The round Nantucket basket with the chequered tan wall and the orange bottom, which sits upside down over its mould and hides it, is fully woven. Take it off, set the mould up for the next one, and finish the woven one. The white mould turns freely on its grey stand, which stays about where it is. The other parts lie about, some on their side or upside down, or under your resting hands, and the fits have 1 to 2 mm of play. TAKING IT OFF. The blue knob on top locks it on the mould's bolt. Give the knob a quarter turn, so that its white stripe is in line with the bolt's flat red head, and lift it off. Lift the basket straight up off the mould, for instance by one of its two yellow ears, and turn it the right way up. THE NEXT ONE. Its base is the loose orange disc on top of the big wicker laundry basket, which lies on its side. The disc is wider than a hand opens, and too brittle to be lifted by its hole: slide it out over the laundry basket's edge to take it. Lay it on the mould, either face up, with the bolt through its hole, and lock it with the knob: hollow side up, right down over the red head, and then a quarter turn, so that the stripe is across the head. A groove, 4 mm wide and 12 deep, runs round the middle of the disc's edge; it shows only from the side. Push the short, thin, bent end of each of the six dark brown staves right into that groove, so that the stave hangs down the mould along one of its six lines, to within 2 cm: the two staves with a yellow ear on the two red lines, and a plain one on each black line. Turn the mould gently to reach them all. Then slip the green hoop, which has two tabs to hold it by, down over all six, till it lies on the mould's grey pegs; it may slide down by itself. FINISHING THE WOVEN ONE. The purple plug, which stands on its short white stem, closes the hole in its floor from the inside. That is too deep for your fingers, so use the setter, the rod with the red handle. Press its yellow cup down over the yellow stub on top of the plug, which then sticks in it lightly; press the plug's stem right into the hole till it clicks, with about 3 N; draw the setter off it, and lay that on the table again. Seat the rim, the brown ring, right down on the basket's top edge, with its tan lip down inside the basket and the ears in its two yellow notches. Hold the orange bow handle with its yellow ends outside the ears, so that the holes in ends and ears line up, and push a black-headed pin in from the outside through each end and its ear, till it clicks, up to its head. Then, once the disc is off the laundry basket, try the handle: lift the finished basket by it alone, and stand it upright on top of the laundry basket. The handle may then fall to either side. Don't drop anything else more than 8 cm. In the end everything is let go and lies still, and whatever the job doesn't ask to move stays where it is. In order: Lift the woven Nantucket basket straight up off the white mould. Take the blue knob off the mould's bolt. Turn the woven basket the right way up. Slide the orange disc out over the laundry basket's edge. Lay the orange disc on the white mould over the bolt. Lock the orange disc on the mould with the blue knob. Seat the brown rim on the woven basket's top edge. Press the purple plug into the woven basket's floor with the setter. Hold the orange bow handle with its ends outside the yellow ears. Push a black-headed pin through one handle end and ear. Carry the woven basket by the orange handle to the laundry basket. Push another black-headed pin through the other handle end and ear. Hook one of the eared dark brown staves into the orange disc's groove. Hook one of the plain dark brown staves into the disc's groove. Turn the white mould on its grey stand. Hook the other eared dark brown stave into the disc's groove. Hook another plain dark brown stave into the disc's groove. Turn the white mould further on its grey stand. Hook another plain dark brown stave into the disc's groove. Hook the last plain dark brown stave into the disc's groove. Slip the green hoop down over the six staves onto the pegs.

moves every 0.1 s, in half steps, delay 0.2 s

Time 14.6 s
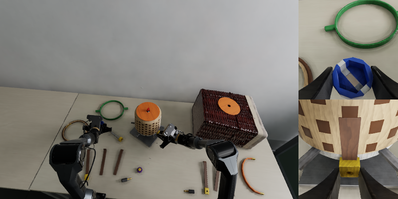C549 R523725375429551549558502582022 L429720385493561579600509502047

L483566483507492491490
L493552491
L500536494
L502524494
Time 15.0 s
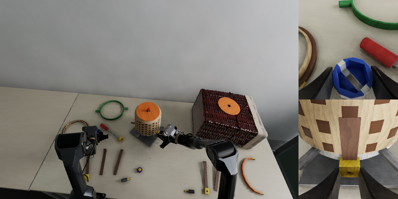C549 R523725375429551549558502582022 L423734380489558581599501512047

L502516494
L502512494
L502510494
L502510494
